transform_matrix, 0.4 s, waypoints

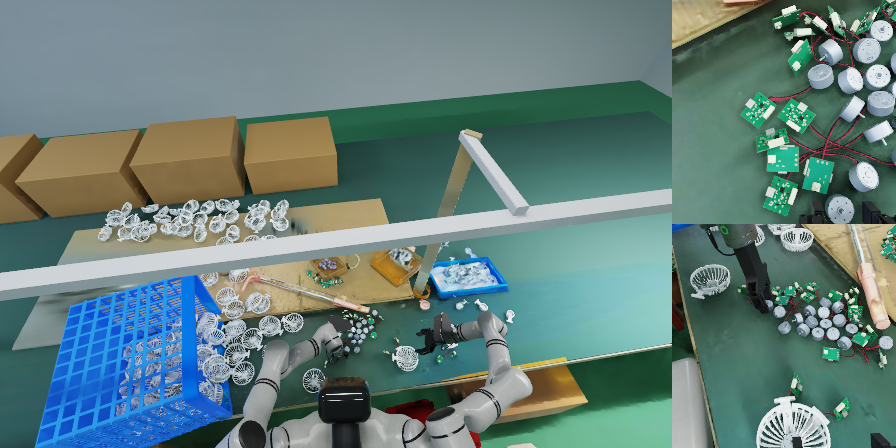R 353 -316 147, 16 56 -82, 96 -28 0, 61. L 367 6 24, 18 -8 -98, -42 -91 0, 38. Camera -86 5 1393, 66 -1 -75, -4 -100 -3
right matrix: 0.228 0.960 0.164 0.353 0.783 -0.281 0.555 -0.316 0.579 0.002 -0.815 0.147; gripper: 0.061
left matrix: 0.889 -0.424 0.176 0.367 -0.415 -0.906 -0.085 0.006 0.195 0.002 -0.981 0.024; gripper: 0.038

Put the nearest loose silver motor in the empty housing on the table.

right matrix: 0.226 0.960 0.165 0.353 0.782 -0.280 0.557 -0.316 0.581 0.003 -0.814 0.147; gripper: 0.062
left matrix: 0.887 -0.426 0.175 0.366 -0.418 -0.905 -0.082 0.005 0.194 0.000 -0.981 0.018; gripper: 0.000
